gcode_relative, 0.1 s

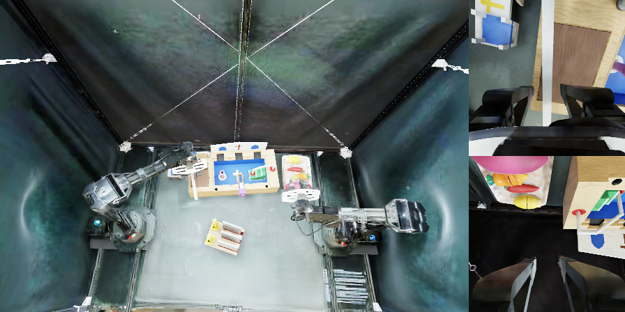R 189 -252 208, 80 4 -60, -7 100 -2, 24. L 220 202 123, -1 1 -100, 24 -97 -1, 35. Camera -198 29 1249, 43 -2 -90, 2 -100 3

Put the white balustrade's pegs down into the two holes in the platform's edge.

T1 G91 G1 X0.1 Y1.1 Z1.3 A0.3 B0.0 C0.1 S24.0
T2 G91 G1 X-0.1 Y0.5 Z-2.6 A0.0 B0.0 C0.0 S35.1
